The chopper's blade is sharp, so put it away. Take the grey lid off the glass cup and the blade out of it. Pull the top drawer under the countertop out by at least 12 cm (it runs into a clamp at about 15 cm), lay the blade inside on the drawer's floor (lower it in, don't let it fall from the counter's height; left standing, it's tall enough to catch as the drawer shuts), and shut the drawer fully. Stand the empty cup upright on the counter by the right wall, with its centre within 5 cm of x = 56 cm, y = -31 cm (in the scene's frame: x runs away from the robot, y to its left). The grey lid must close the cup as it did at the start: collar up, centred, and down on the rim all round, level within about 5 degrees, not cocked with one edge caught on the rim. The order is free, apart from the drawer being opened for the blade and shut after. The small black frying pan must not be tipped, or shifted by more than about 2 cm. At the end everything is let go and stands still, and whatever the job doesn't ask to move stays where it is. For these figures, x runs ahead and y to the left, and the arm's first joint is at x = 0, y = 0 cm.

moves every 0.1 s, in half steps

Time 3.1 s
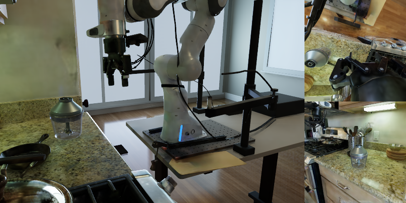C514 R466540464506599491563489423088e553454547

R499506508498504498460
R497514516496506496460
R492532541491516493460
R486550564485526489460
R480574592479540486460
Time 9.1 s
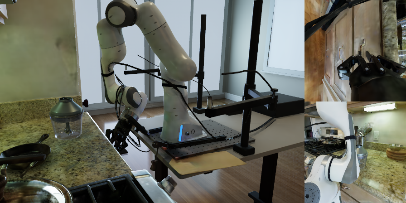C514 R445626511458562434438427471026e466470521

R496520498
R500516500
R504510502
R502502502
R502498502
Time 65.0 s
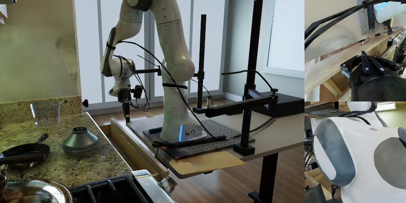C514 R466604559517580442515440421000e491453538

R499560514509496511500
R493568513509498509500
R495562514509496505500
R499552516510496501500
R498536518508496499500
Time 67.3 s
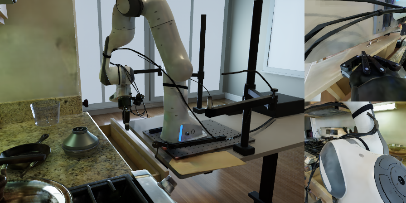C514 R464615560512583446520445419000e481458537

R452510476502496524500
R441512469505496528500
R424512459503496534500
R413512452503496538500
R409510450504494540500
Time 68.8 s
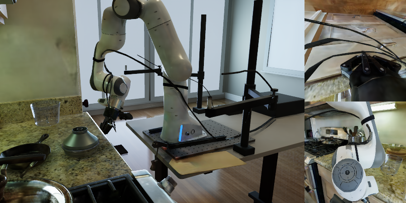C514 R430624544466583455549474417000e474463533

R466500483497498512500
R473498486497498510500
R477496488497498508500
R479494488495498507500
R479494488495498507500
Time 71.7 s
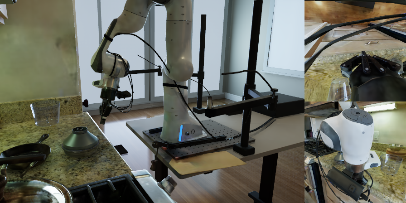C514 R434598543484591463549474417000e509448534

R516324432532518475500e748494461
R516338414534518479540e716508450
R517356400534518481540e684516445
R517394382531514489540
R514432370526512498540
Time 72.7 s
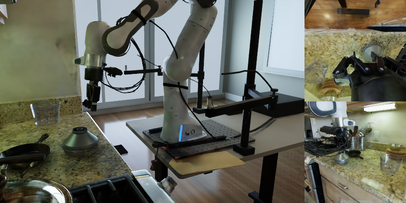C514 R434570498491599486542491410063e542448524

R482508367509502511519
R482510385507502509511
R481510399507502509500
R483510419507502507500
R482508433507504507500
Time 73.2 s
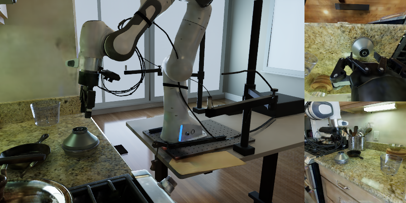C514 R432570476487599490543497410082e536448520

R484508453505504508500
R485506467505504506500
R487506485505502506500
R488504495503502506500
R488504501503504506500
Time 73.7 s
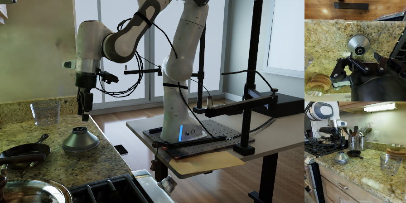C514 R432571469487599491544498410082e532447519

R490504503503504506500
R490504503503504506500
R490504503503504506500
R492504503503502506500
R496504502
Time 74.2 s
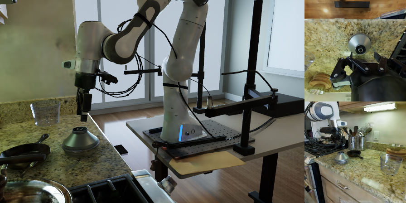C514 R430571469485599492542499409082e531447519

R500502504
R502502504
R504502504
R504500502
hold
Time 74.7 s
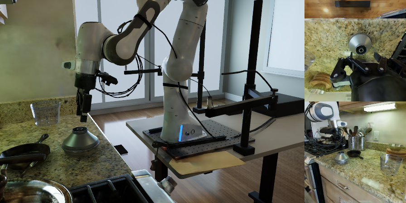C514 R430571469484598493542500409082e531447519

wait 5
R500506500
R498514500
R496534500
R492550499
R490560497
R486562497
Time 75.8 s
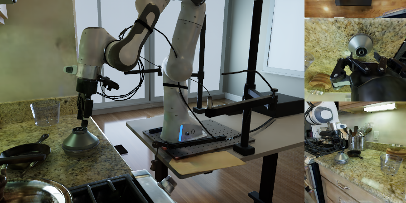C514 R430576469482598493543501410082e528447518

R486552497
R486540497
R488526499
R488516499
R490510499
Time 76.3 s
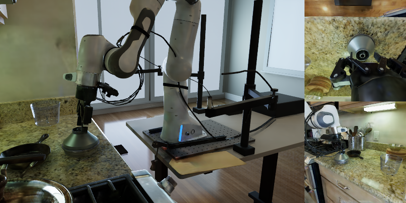C514 R430582469483598493543501410082e521447517

R490506499
R490506499
R490506499
R490506499
R492504497
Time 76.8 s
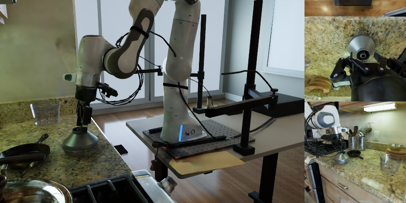C514 R429582469484598493542501409082e520447517

R494502497
R496500496
hold
hold
hold
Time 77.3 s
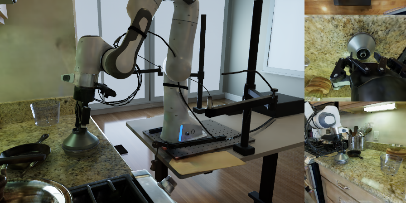C514 R428582468484598492542500409082e519447517

hold
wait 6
R502500502502500500460
R502500502502500500460
R502500502500500500460
R502500502500502500460
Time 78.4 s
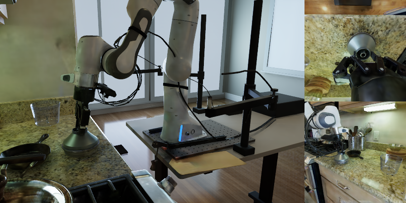C514 R428582468484598493543500410061e519447517

R502500502500502500460
R504502502500502498460
R504502504500500498460
R504502502500500498460
R504502502
R504502502
R504502502
R504502502
R501492506
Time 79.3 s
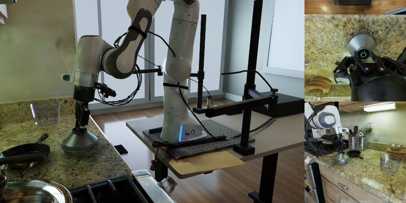C514 R428582468484598493542500409057e519447517

R497482508500502498490
R486452517500504500490
R472422523500506502490
R447382533498508504490
R431354540499512506490
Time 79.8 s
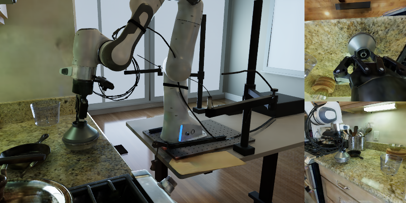C514 R426574473486599495537501407057e524447518

R411354558497514506490
R398364572497516506490
R381398587496518504490
R368428598498520502490
R357456607500520502490
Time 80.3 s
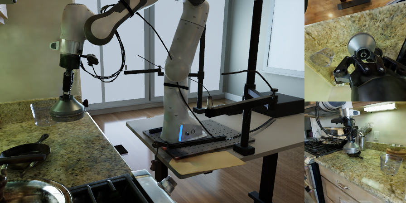C514 R410554489483599496523500403057e528447519

R349474610500520500490
R343484609500520500490
R341488607500522500490
R346490600500522500490
R352490594500522500490
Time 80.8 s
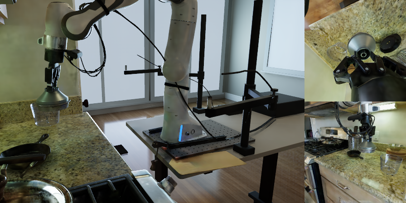C514 R388551510483599498509500400057e511447523

R367490582500520502490
R378490573500518502490
R397492560500514502490
R412492550502512502490
R429494537502508502490
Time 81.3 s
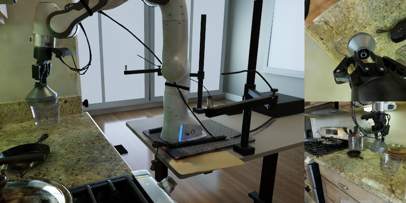C514 R372550522483599499499499400057e498450528

R442496527504506502490
R457496518
R467498513
R473498511
R477498510
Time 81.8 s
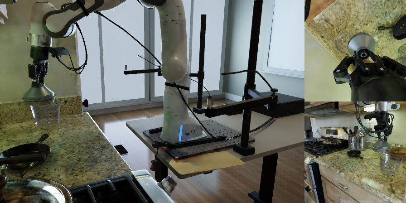C514 R369550524484599499497499400057e494451529

R477498510
R477498510
R479500508
R484502503
R490502501
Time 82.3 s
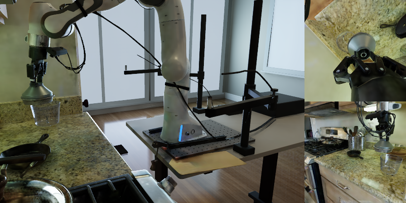C514 R366550526483599501497500400057e493452530

R496500498
hold
R502498496
R504498498
hold
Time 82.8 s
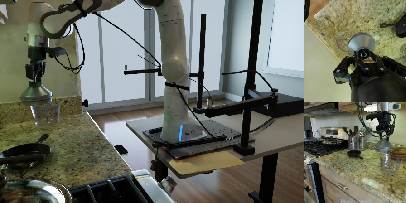C514 R365550525483599501497500400057e492452530

hold
R504500502
R504500502
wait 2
R503498510
R504498520
R504498546
R504498568
R505498580
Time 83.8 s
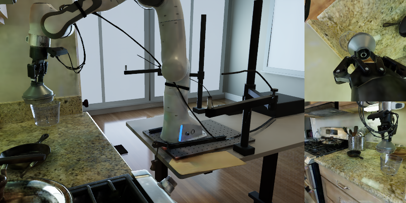C514 R366550532483599502495501400057e492452530

R506498584
R504508568
R503518550496496500490
R502532526494496501490
R499546508494496503490
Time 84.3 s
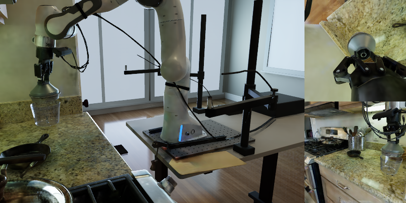C514 R367551544484599504494503400057e492452533

R496552496494494503490
R493554493494494503490
R493546495494496503490
R491536495494496503490
R491526495494496505490
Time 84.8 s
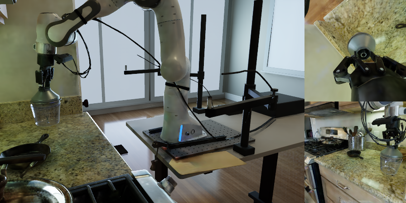C514 R367559544484599503495502400057e490453533

R492522497496496504490
R494516497496496502490
R494512497496496502490
R494510497496496502490
R494510497496496502490
R494510497496496502490
R494510497496496502490
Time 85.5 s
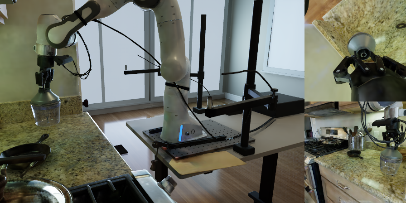C514 R367560544484599503495502400057e489454533

R494508497
R496506496
R496502498
hold
hold
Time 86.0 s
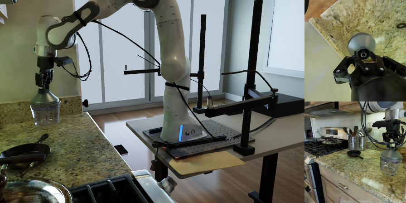C514 R366561543483599501497500400057e488454534

hold
hold
hold
R500498498500500500532
R500498500500500500532
R500498500500500500532
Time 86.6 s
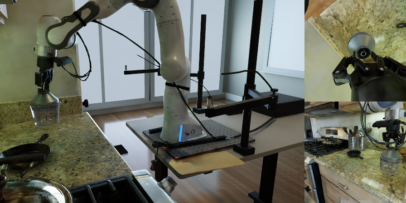C514 R366561543482598501497500400068e488454534

R502500500500500500524
R504500500500500500515
R504500500500500500507
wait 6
R504500502
R504490502
R504478500
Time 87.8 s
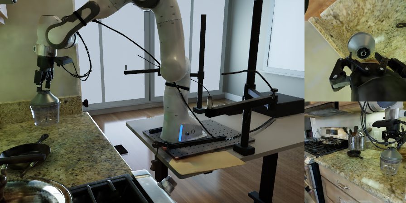C514 R366561543482598501497500400088e488454534

R514450499
R524424498
R546414498
R564412498
R570426498
